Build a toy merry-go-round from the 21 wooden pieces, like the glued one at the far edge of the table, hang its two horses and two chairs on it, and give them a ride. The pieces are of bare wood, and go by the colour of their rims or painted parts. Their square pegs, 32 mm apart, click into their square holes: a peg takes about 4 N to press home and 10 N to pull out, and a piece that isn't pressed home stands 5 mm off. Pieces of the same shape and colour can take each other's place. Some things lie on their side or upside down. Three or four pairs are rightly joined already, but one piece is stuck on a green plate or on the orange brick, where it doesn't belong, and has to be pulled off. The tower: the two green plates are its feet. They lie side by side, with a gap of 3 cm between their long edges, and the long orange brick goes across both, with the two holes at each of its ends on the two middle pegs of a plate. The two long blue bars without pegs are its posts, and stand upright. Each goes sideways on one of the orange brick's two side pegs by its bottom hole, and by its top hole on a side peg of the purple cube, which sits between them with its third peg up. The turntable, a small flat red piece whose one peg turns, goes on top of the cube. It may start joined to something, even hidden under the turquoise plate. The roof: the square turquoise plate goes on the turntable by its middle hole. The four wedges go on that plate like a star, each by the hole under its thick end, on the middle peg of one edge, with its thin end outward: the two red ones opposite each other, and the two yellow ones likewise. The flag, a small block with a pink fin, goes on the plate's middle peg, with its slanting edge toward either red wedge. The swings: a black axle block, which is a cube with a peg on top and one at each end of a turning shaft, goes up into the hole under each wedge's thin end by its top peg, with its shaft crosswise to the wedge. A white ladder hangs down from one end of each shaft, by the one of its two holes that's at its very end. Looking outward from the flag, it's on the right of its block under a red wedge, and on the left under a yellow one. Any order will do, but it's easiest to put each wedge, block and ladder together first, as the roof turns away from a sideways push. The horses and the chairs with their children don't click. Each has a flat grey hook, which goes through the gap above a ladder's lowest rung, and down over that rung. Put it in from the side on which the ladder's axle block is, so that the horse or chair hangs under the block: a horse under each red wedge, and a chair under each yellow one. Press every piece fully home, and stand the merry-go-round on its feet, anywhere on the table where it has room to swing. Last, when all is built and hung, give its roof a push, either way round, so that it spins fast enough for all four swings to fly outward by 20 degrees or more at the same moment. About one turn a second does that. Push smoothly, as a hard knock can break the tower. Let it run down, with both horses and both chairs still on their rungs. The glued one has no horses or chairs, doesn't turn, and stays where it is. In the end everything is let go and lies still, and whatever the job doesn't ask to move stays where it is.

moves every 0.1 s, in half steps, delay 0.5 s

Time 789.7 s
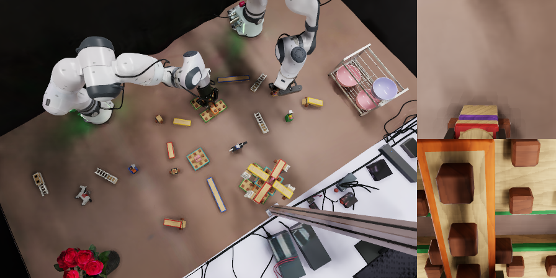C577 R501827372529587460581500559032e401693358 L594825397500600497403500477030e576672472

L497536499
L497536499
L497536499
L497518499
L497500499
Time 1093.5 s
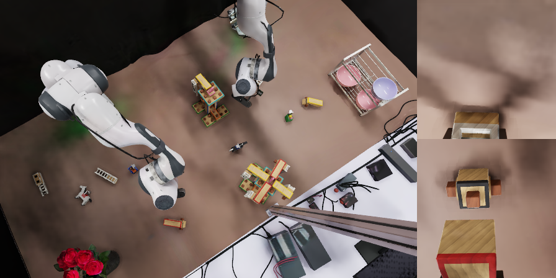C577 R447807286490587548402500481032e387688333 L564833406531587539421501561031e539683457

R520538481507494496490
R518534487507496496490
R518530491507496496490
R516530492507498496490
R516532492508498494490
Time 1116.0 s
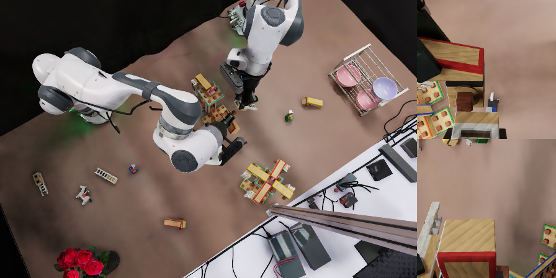C577 R516723320539575554443566450032e384681342 L525723336484592465455525586031e553668478

L506498499
L508496503
L505496506
L503498505
L499500507
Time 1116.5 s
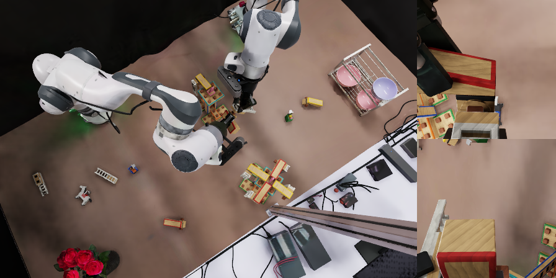C577 R515723320539575554443566450032e384681342 L524724333485592464453525584031e551669476

L499500507
L499500507
L499500507
L499500507
L499500507
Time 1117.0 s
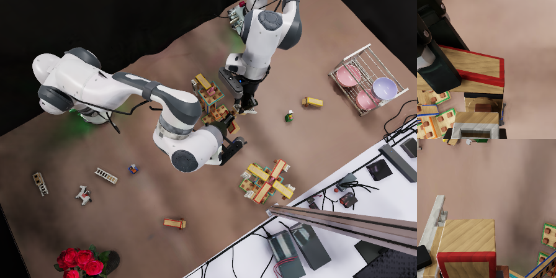C577 R515723320539575554443566450032e384681342 L525723332486592464452526584031e551670475

L499500507
L499500507
L499500507
L499502507
L499504507
L498504505
L497502504
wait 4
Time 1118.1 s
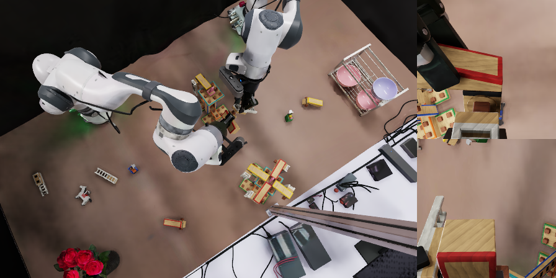C577 R515723320539575554443566450032e384681342 L525723332485592464452525584031e551669476

hold
L499500498
L498500496502498499490
hold
L497500495
L498500492
L497500490
L497500490
L497502490
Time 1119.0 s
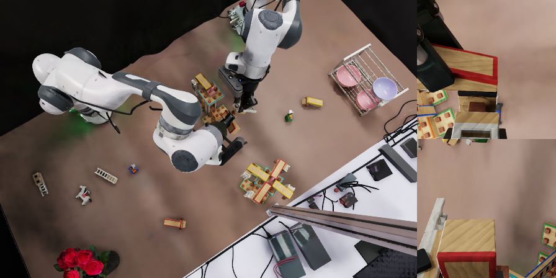C577 R515723320539575554443566450032e384681342 L524724333485592465453525585031e551669476

L497502490
L497502490
L497502490
L497502490
L497502490
L497502490
L499500489
L499500489
L500500491
L502500495
L503500496
L504498498
L504500500
L504500500
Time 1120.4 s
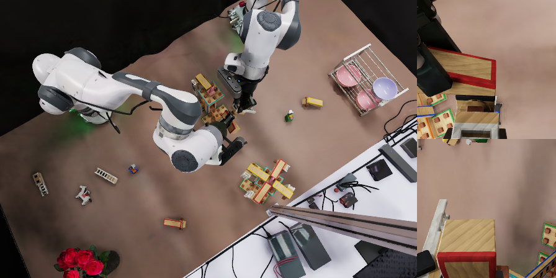C577 R515723320539575554443565450032e384681342 L524724332485592465453525585031e551670475

L504500500
hold
hold
hold
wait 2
L498500501
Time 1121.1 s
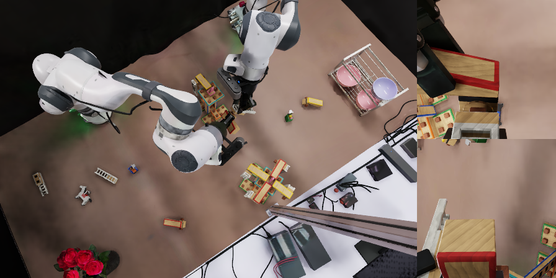C577 R515723320539575554443565450032e384681342 L523724332486593465452525584031e550670475

L498502501
L497504499
L497504499
L496504497
L496506496
L496506497
L496506497
L496504497
L497504499
L497504499
L497504499
L497504499
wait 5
L499502498501500502490
R502500499 L498504496502498504490
R503498501501502497490 L495508494
R506496504503502496490 L491510491
R510490506504504496490 L489514487
R514482511507504492490 L486514485
R518476513507504492490 L484516481
R521470516509504491490 L481516480
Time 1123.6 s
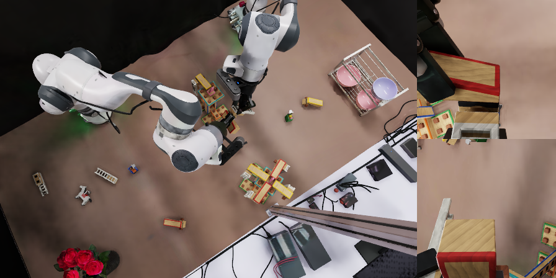C577 R515723321539575554443565450032e384681342 L523725331485593465452524584031e550670474

R521472516507504492490 L483514484
R521470519507504492490 L484512486
R521470521507502492490 L485512487
R521470521507502492490 L486512489
R521470521507502492490 L486512489
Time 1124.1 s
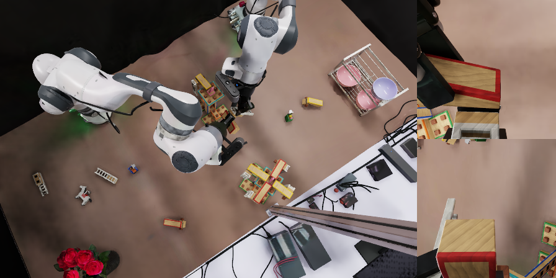C577 R515724320539574554442566451032e384681342 L522727331485593466452523584031e549671473

R521470521507502492490 L486512489
R517476516504502494490 L490506494
R513480513502500495490 L494502496
R510484511498500496490 L497498499
R506488508497500499490 L501496502
R505490506 L503492505
R502492504 L506488508
R502494504 L510484511
R502494504 L509484509
R502494504 L509486509
R502494504 L509486509
R502496504 L509486509
R502496504 L510486511
R500496504 L507488510
R499498503 L507490510
R497502504 L504492509
R496506500 L504496507
R496508497 L503500505
R496510496 L502500504
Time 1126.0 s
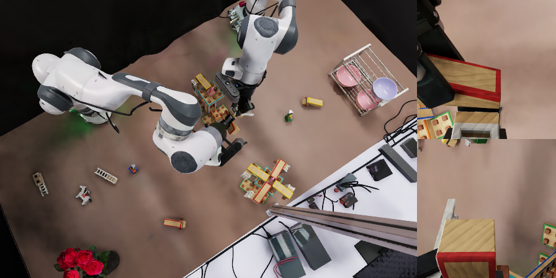C577 R515724320540574554443566451032e384681342 L522726330485593465451524584031e549671472

R496510496
R495510494
R495510494
R495508494
R495508494
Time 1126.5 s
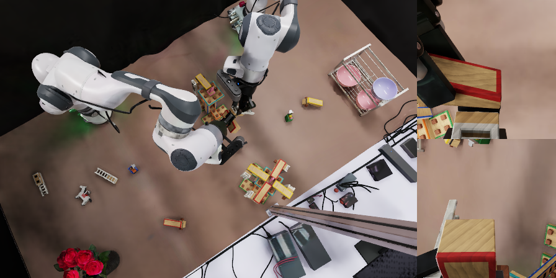C577 R516723321540574554443566451032e384681342 L523725331484593466451523584031e550671473

R495506494
R496506493
R498504496 L502498499
R500500500 L500500500
L500500500500500500518
L500500500500500500518
L500498500500500500518
R503496501 L500500500500500500510
R505490506 L494504501
R508488507 L489510501
R508488507 L488510499
R508488507 L492508497
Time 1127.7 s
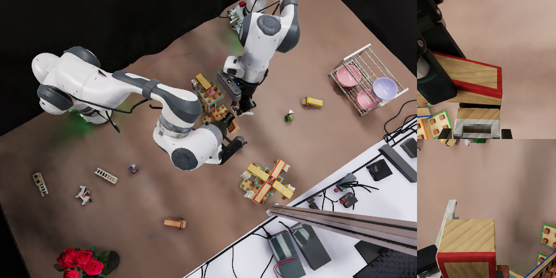C577 R515724321539576553442565450032e384681343 L523725331484593466451522584044e550670473

R508490507 L496504496
R505490506 L500502496
R504494504 L500502496
R504496503 L500502496
R504498503 L500502496
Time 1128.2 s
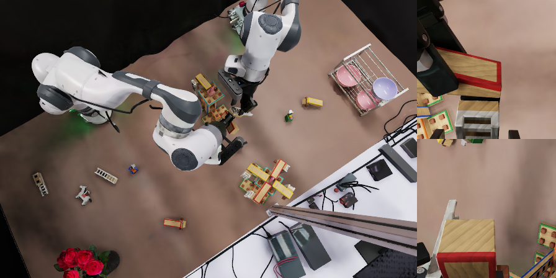C577 R515724320538576553442564450032e384681343 L523725332484593466450522584049e550670474

L503484501
L506466508
L510446515
L514430524
L527434536504498498500
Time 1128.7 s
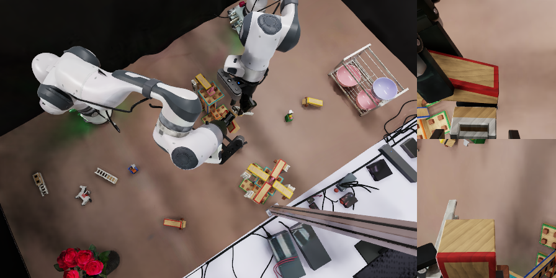C577 R515723321539576553442564450032e384681343 L523725332484593466451522584049e550670474

L536442545505494497500
L551466553507492496500
L559486560510490497500
R487500500498494501490 L568510569512488496500
R475498504496490502490 L573526575513488498500
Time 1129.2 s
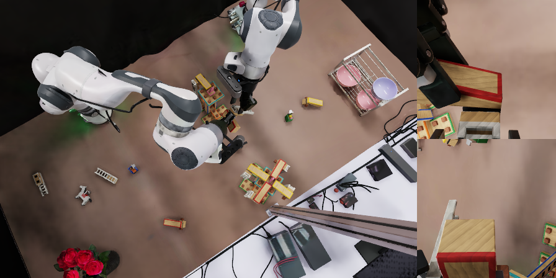C577 R516723321539575553442565451032e384681343 L522720332483592465451523584049e551670475

R452492506491478504490 L574536581513488498500
R430486508483470506490 L573540584513488498500
R411482509478462509490 L572542582511488499500
R399480508472458512490 L572542581512488501500
R393480509470456513490 L570544577510488502500
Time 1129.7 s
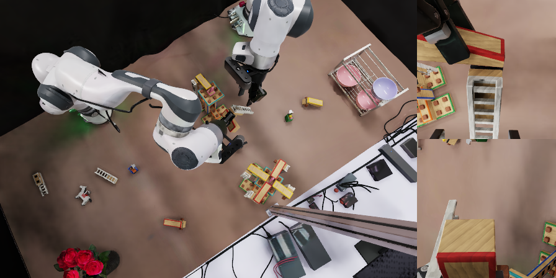C577 R515723322539575553442565451032e384681343 L530715338486594468449521583049e554668478

R391482510470454511490 L571544574509488500500
R393488513470454511490 L572544572506488499500
R394492517468454512490 L569544571506488499500
R395498523469454513490 L569542571506488499500
R395504528470454513490 L569542571507488501500
